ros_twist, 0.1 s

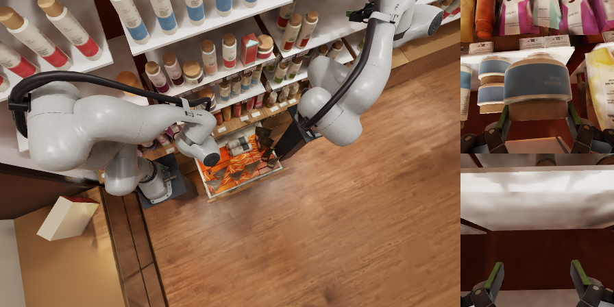R 246 -680 393, 85 0 -53, -1 100 -1, 91. L 133 157 141, 78 2 -63, 1 100 4, 76. Camera -318 148 1120, 23 -9 -97, -38 -92 -1

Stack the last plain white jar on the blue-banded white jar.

right_twist: {linear: {x: 0.000, y: 0.000, z: 0.000}, angular: {x: 0.00, y: 0.00, z: 0.00}}
right_gripper: {position: 0.091}
left_twist: {linear: {x: 0.144, y: 0.017, z: 0.024}, angular: {x: -0.01, y: -0.02, z: -0.06}}
left_gripper: {position: 0.036}
